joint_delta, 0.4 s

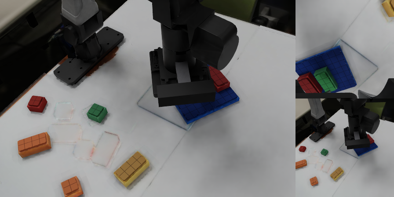R joints -3 99 70 -64 0 45, 265 18 74, -5 1 -100, -75 -67 3, 54. Camera 557 -349 605, -45 42 -79, 78 61 -12

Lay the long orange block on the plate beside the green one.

R383418435499499510499
